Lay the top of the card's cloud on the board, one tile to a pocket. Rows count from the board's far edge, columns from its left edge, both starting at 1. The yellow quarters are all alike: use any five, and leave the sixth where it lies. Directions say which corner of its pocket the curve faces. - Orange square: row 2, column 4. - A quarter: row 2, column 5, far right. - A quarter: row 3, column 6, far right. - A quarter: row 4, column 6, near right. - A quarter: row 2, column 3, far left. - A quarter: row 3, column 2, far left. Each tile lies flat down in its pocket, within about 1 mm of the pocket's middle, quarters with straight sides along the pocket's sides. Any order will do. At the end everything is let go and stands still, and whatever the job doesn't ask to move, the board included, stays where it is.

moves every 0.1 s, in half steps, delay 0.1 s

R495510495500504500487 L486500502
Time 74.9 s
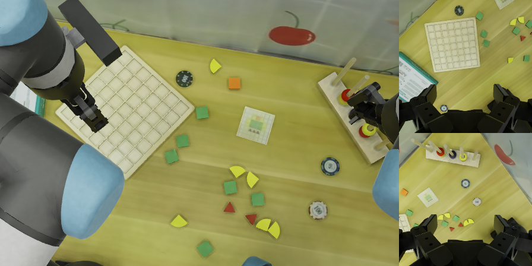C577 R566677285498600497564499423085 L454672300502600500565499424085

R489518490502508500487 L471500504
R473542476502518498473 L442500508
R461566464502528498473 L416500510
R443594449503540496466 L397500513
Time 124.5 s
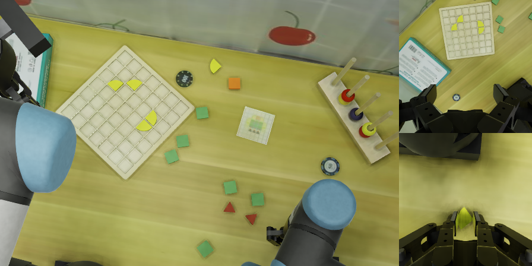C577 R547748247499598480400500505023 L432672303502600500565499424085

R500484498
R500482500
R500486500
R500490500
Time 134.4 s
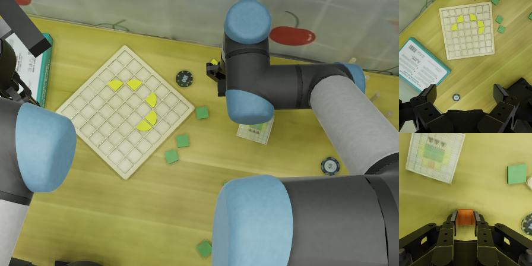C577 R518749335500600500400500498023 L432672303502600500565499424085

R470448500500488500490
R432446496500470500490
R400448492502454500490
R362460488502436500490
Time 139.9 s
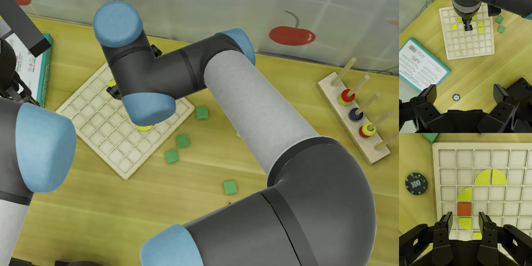C577 R465740330500600499433500426046 L432672303502600500565499424085

R432384508500500500520
R438400507502500500519
R445416506502500500513
R461440504502500500509
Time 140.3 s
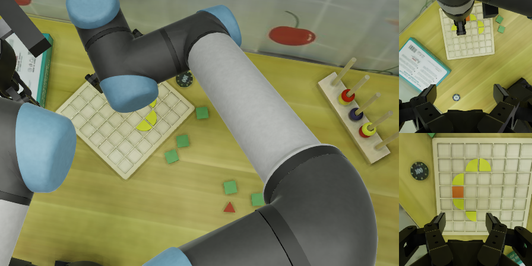C577 R458728332500600499432500426066 L432672303502600500565499424085

R473460502
R486476500
R492484499
R494490499
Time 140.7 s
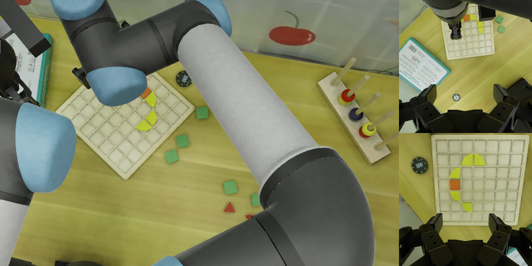C577 R455724332500600499432500426069 L432672303502600500565499424085

R496492499
R498496500
hold
hold
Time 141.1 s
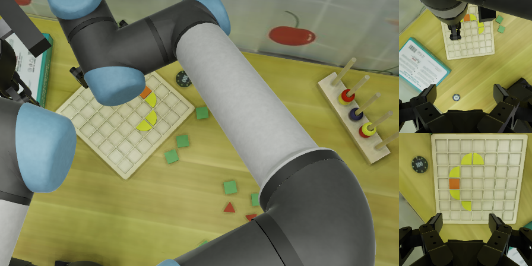C577 R454722332500600500432500426069 L432672303502600500565499424085

hold
hold
hold
hold
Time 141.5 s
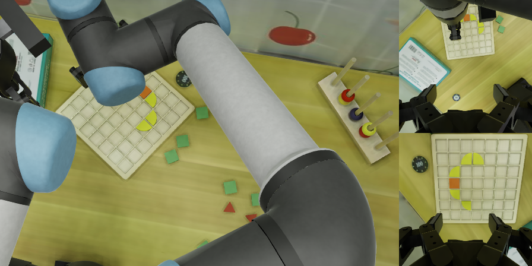C577 R454722332500600500432500426069 L432672303502600500565499424085

hold
hold
hold
hold
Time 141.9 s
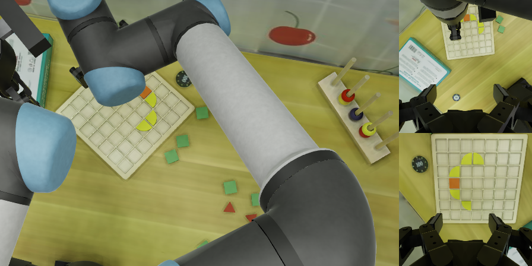C577 R454722332500600500432500426069 L432672303502600500565499424085

hold
hold
hold
hold
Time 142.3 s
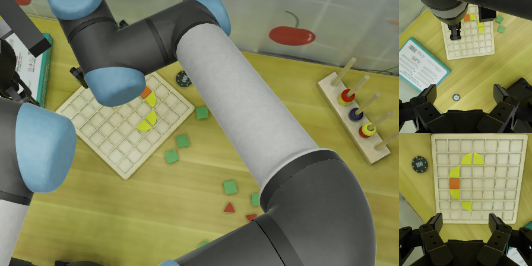C577 R455723332500600500432500426069 L432672303502600500565499424085

done
